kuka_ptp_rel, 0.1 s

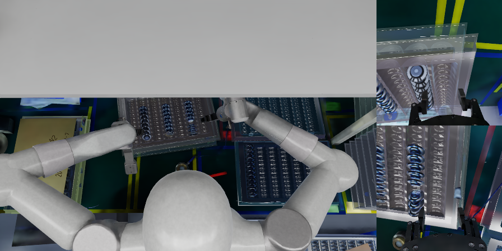R joints 65 41 -74 -99 140 45 -63, 448 -83 135, 22 27 -94, 24 -95 -21, 56. L joints -104 55 128 -117 33 -10 -56, 399 235 116, 34 5 -94, -13 99 1, 52. Camera 36 4 1222, 33 0 -94, -1 -100 -1

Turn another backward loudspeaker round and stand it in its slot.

R: PTP_REL {A1 0.59, A2 -2.81, A3 -1.05, A4 1.18, A5 1.13, A6 -2.46, A7 -3.70}
R: GRIP(55.4)
L: PTP_REL {A1 -0.01, A2 1.14, A3 -0.03, A4 -0.92, A5 1.55, A6 0.24, A7 -0.18}
L: GRIP(52.1)
